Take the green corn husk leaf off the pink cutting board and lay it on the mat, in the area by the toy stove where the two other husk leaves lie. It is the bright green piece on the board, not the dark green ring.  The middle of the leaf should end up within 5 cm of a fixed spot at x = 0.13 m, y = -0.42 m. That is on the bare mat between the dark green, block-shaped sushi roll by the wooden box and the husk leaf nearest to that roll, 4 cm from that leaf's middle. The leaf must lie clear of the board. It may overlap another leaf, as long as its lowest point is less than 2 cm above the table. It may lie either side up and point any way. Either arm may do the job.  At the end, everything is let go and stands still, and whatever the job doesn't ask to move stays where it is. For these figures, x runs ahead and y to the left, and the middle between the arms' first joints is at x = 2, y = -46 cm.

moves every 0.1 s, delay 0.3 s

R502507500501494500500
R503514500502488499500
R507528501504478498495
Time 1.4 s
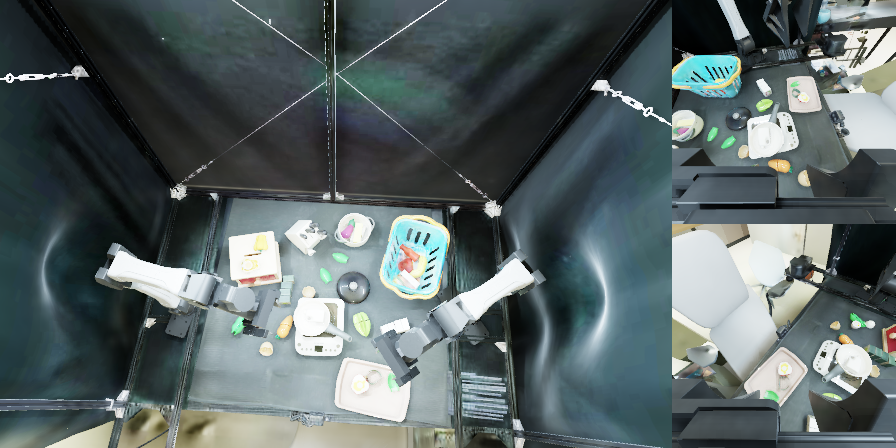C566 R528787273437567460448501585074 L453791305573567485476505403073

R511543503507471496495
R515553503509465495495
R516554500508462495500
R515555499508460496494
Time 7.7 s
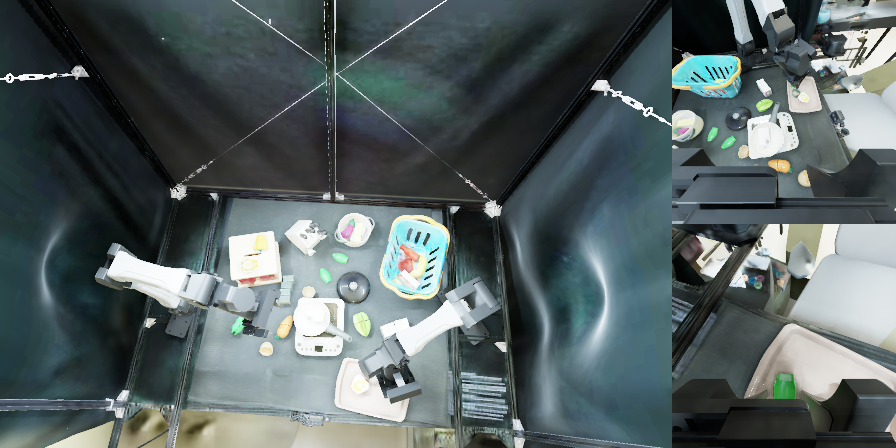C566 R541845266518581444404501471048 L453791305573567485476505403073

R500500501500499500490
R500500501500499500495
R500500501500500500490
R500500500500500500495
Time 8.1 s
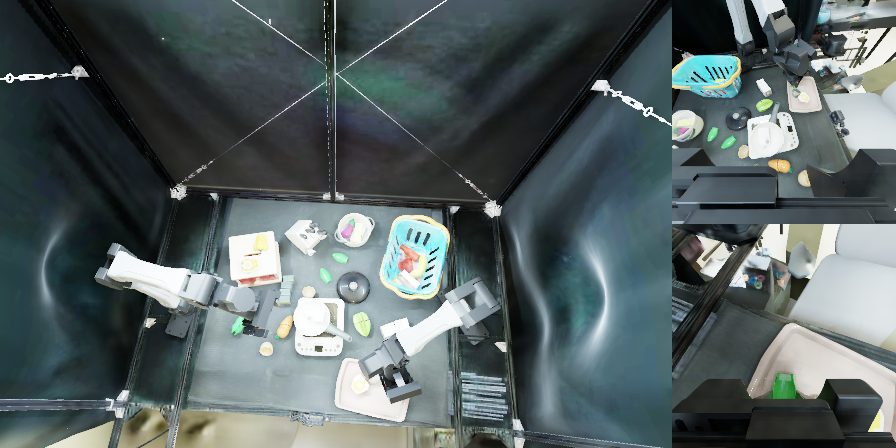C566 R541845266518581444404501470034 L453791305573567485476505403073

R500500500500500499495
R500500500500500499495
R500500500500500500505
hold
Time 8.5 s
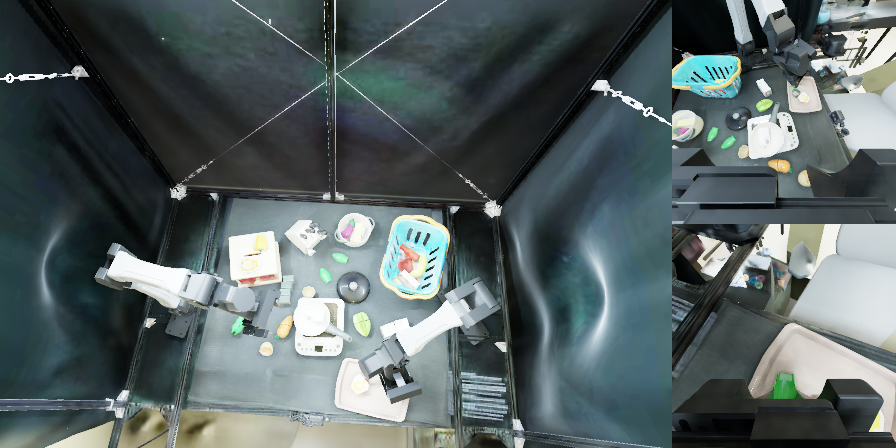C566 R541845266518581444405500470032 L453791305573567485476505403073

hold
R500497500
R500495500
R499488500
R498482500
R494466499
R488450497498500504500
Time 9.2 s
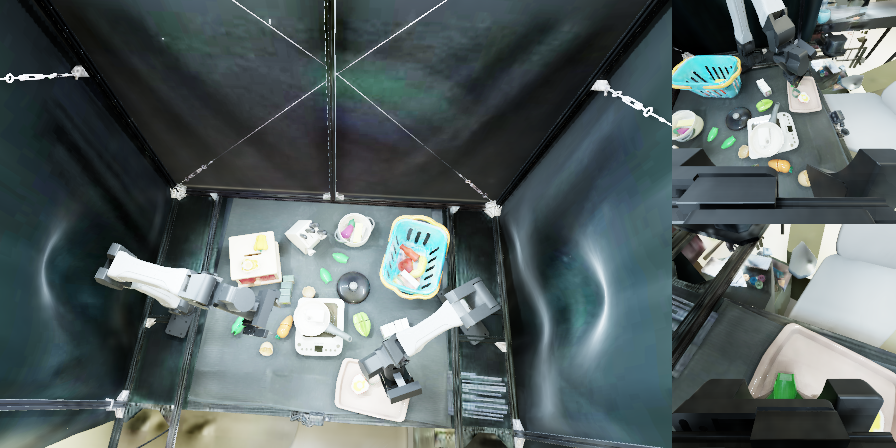C566 R542845266519581444405501470032 L453791305573567485476505403073

R472432507494514510500
R459420518492528516500
R453435537492543516500
R453456548493550513500
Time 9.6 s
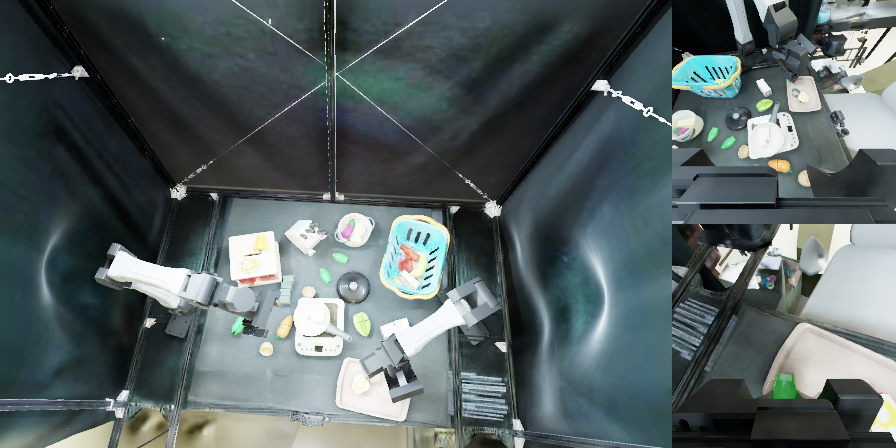C566 R546839269526582448405511470032 L453791305573567485476505403073

R459479553493555508500
R472495556493556502500
R475498554492557501500
R475494553492558502500
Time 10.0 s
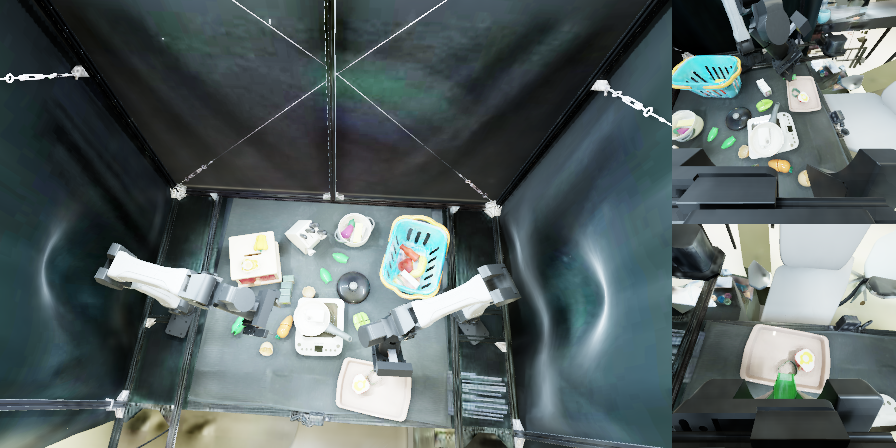C566 R529822280486577438401490511032 L453791305573567485476505403073

R474493553491559504500
R474493554491560504500
R473494557490561505500
R472494559490561506500
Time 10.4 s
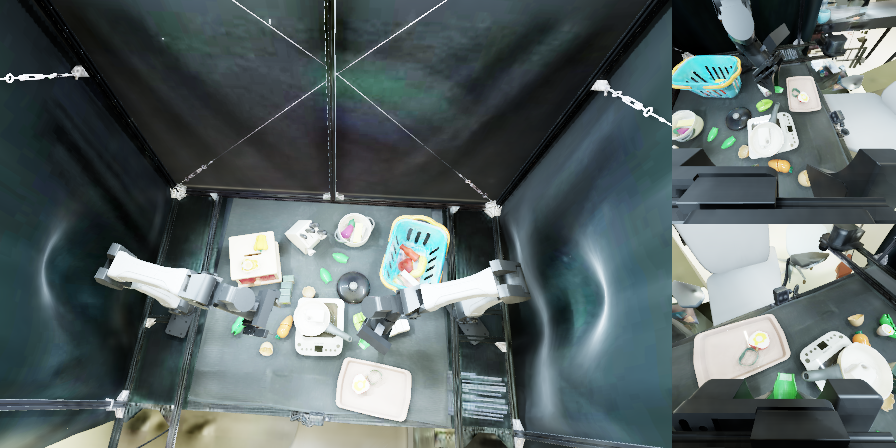C566 R518823296450572452423488563032 L453791305573567485476505403073

R469495565490562506500
R468499569491562506500
R462498577492556506500
R452486582494550510500
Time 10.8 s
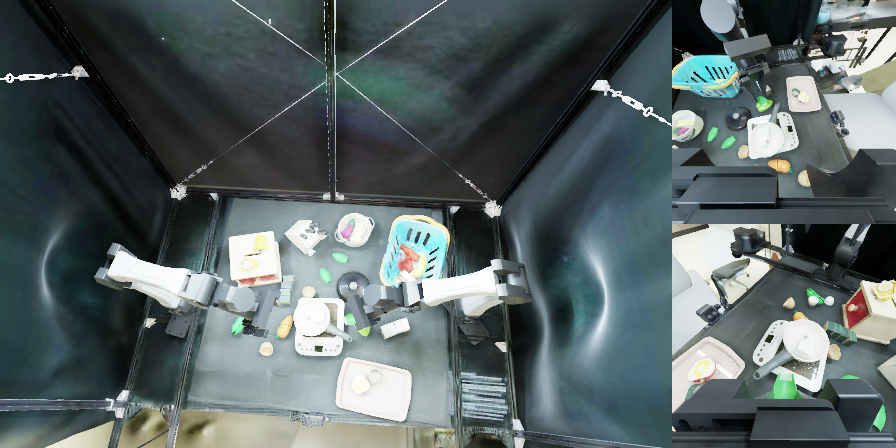C566 R507822312426565483471490595032 L453791305573567485476505403073

R442485580496534512500
R439492573498519511500
R444514552499508508500
R447529534499502506500
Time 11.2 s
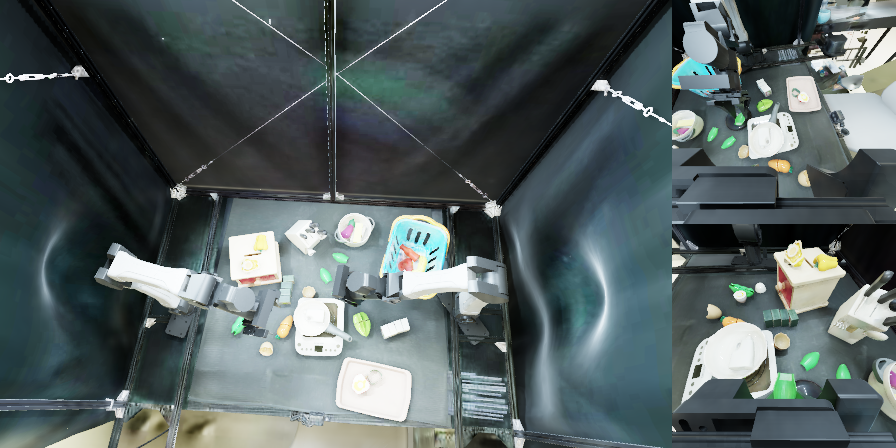C566 R496828335428566521524495597032 L453791305573567485476505403073

R460529515499499505500
R470521507499498505500
R478505506500498506500
R483501506500499506500
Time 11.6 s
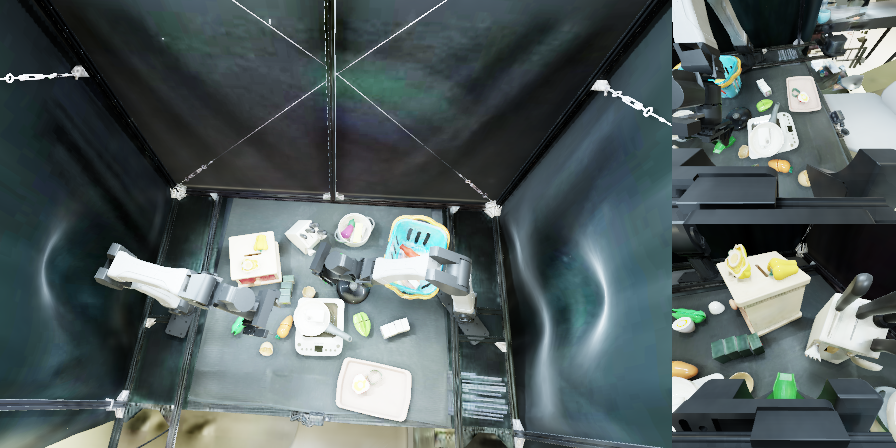C566 R481836352429563531538497592032 L453791305573567485476505403073

R488498505500499504500
R490495505500499504500
R491494504500500503500
R492494505500500503500
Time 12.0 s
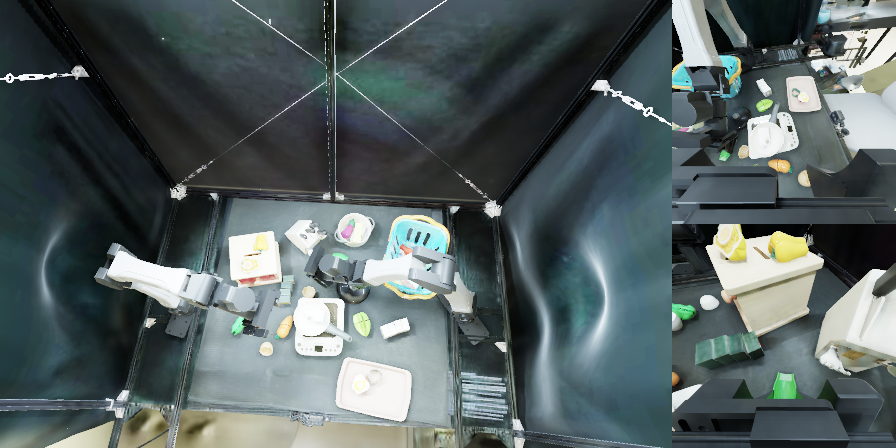C566 R476845353428563530537498593032 L453791305573567485476505403073

R491494504500500503500
R491494504500500503500
R493494504500500503500
R495495503
R496495502
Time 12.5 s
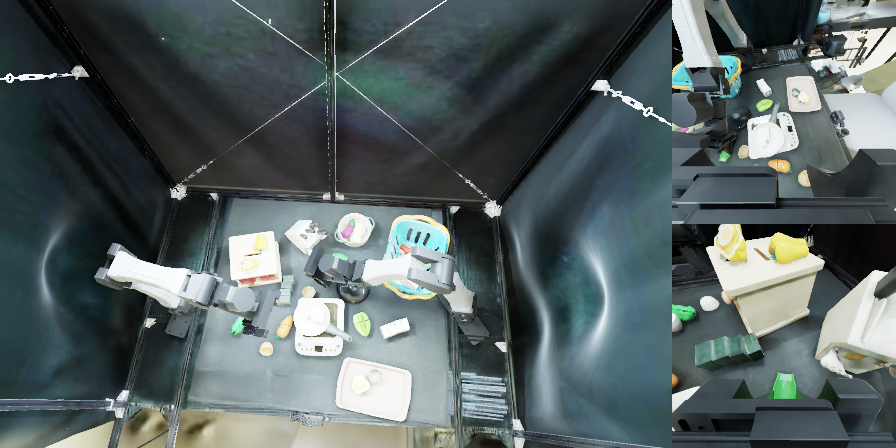C566 R475845353428562530536498593032 L453791305573567485476505403073

R497495501
R498495501
R498495500
R499496500
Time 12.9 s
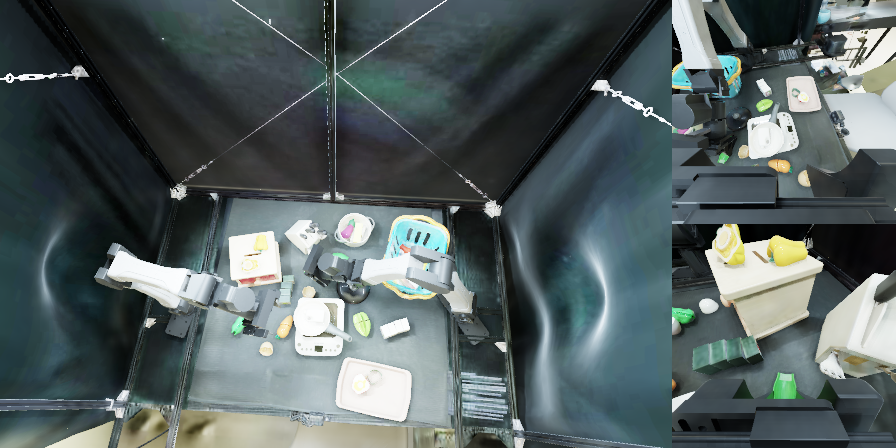C566 R474845354427561530536498593032 L453791305573567485476505403073

R499496500
R499496500
R499496500
R499496500
R499497500
R500497500
R500497500
R500497500
R500497500
R500497500
R500497500
R500497500
R500498500
R500498500
R500498500500500501514
R500498500500500501512
R500498500500500501508
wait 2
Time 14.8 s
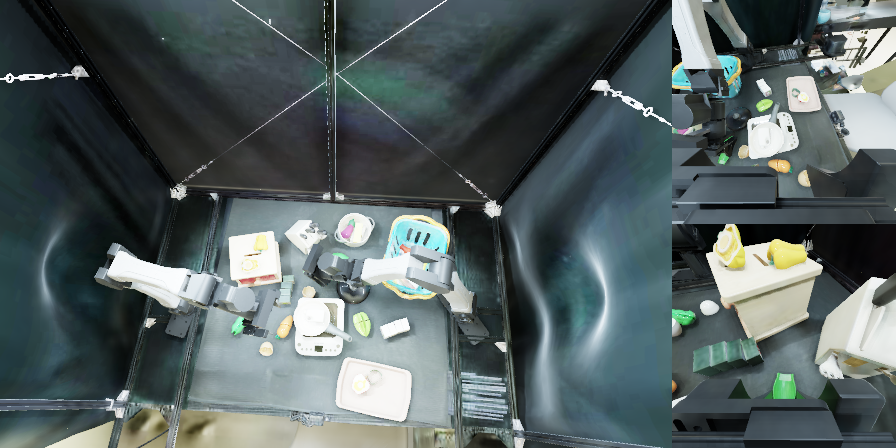C566 R473845354426561530536499593041 L453791305573567485476505403073

hold
R502502499
R502503499
R503495499
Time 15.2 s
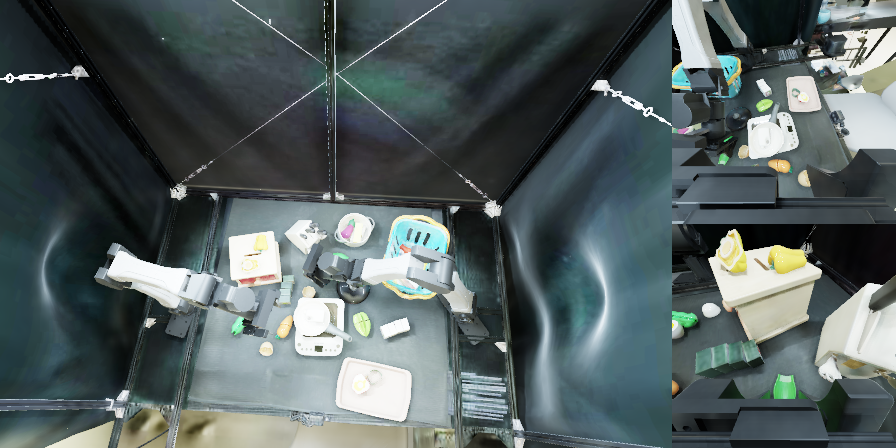C566 R473844354426560530536499593044 L453791305573567485476505403073

R505488498
R512471496
R517458493
R528450489500500500526
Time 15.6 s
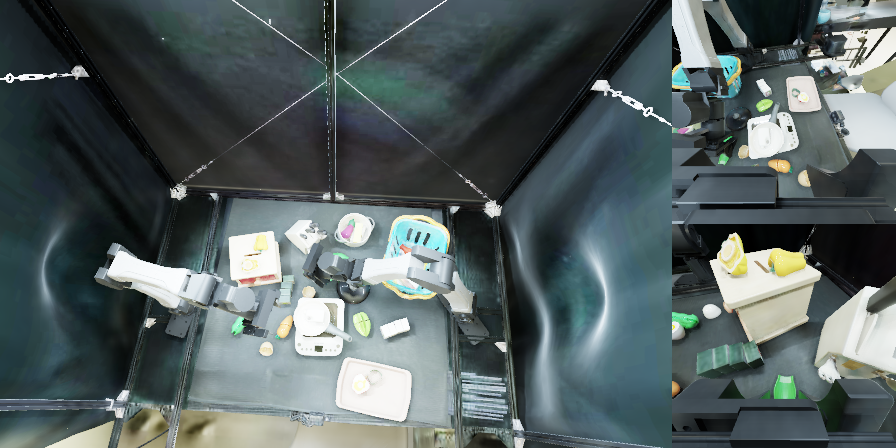C566 R473843354425560530536499593044 L453791305573567485476505403073

R537452485500500500526
R537468484499500498518
R530483485499500497500
R519502489499500495500
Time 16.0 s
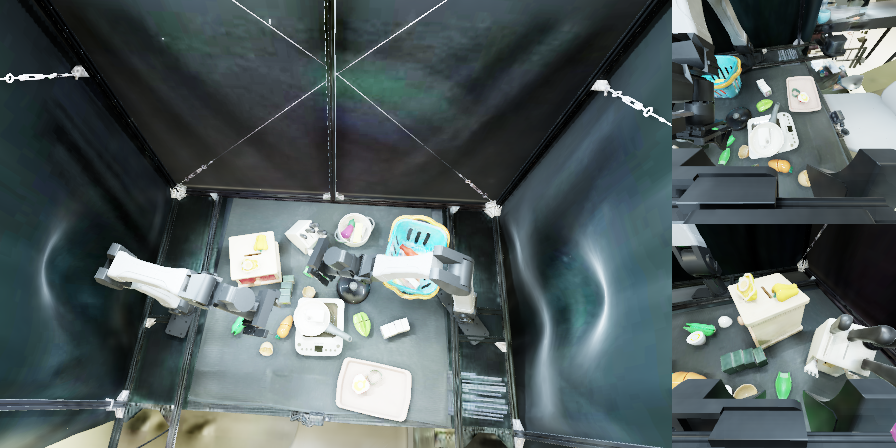C566 R479826353425558530536499593064 L453791305573567485476505403073

R512514491498500494500
R507519492498499494500
R507518492499499494500
R507518492499499495500
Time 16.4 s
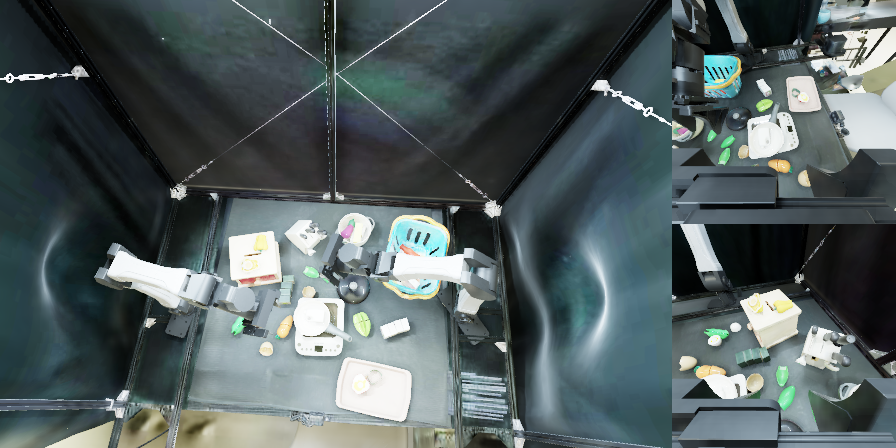C566 R486814351423556530537500593074 L453791305573567485476505403073

R506518492499500495500
R505515494499500496500
R502509497
R501507500
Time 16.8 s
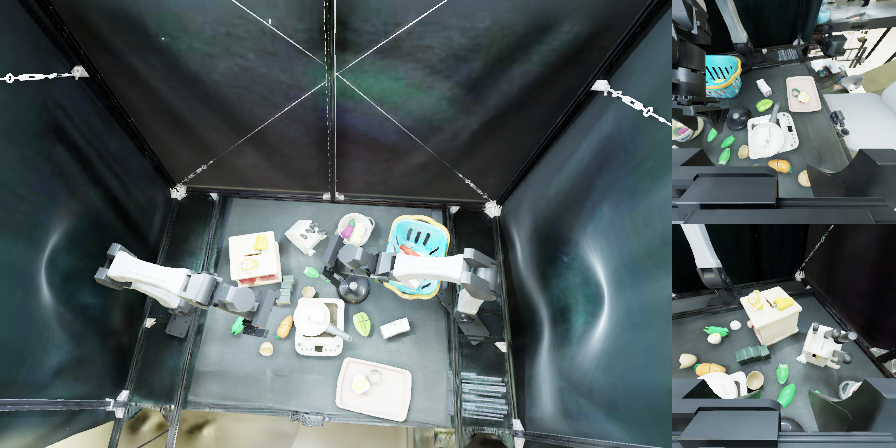C566 R487816350424558530536500593074 L453791305573567485476505403073

R501506501
R500505501
R500505501
R500505500
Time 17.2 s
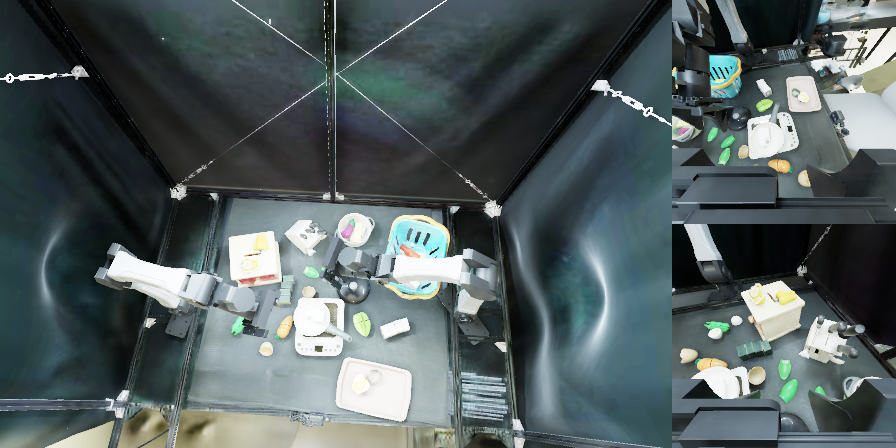C566 R488818349425559529536500593074 L453791305573567485476505403073

R500504500
hold
hold
hold
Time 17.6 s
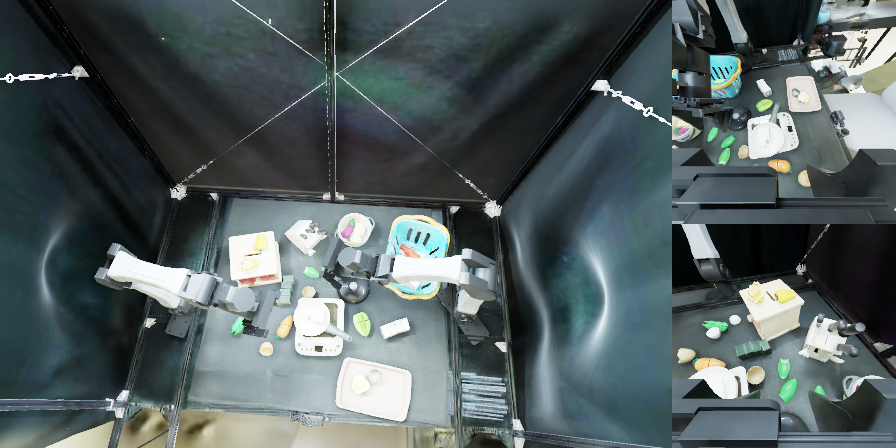C566 R488819349425560530536499593074 L453791305573567485476505403073

hold
hold
hold
hold
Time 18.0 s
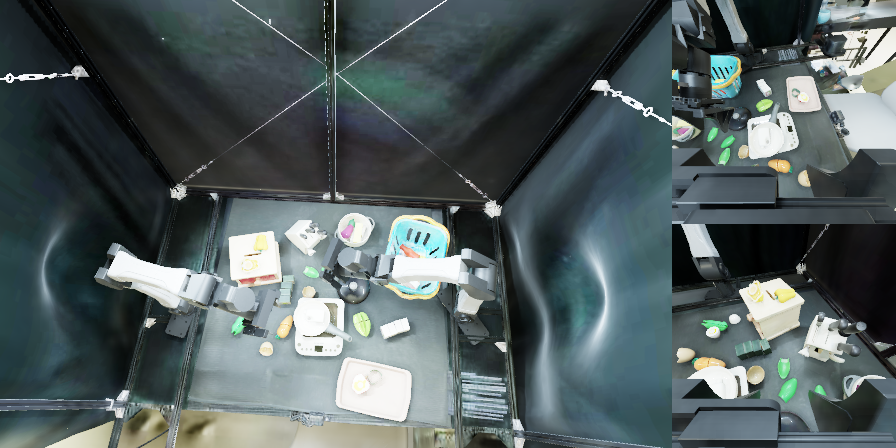C566 R488819349426560530536499593074 L453791305573567485476505403073

hold
hold
hold
hold
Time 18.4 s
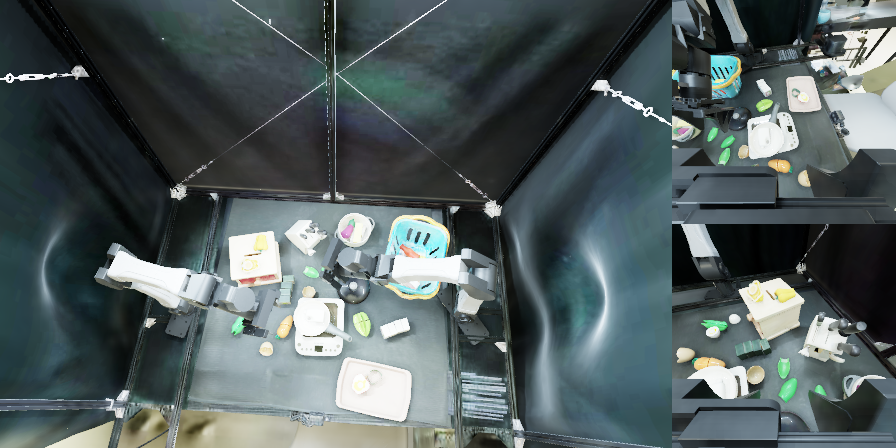C566 R488819349426560530536499593074 L453791305573567485476505403073

hold
hold
hold
hold
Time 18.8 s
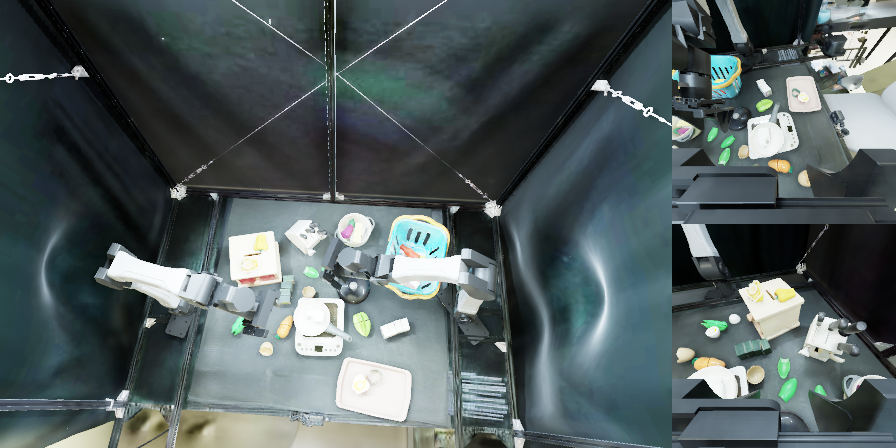C566 R488819349426560530536499593074 L453791305573567485476505403073

done
